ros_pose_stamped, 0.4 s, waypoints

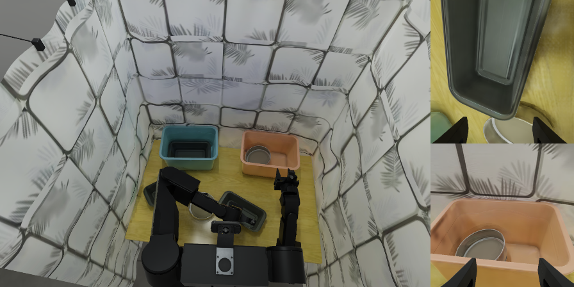R 444 -288 289, 98 1 -19, 1 -100 -1, 50. L 279 -57 146, 38 -6 -92, -86 33 -38, 52. Camera -133 39 1378, 55 0 -83, 3 -100 2
right_pose: {position: {x: 0.4435, y: -0.2883, z: 0.2892}, orientation: {x: -0.772, y: -0.003, z: -0.636, w: 0.006}}
right_gripper: {position: 0.0497}
left_pose: {position: {x: 0.2790, y: -0.0569, z: 0.1461}, orientation: {x: -0.561, y: 0.805, z: -0.136, w: 0.141}}
left_gripper: {position: 0.0518}

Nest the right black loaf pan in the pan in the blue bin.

right_pose: {position: {x: 0.4435, y: -0.2883, z: 0.2891}, orientation: {x: -0.771, y: -0.003, z: -0.636, w: 0.006}}
right_gripper: {position: 0.0499}
left_pose: {position: {x: 0.2589, y: -0.0791, z: 0.1445}, orientation: {x: -0.500, y: 0.849, z: -0.085, w: 0.149}}
left_gripper: {position: 0.0513}
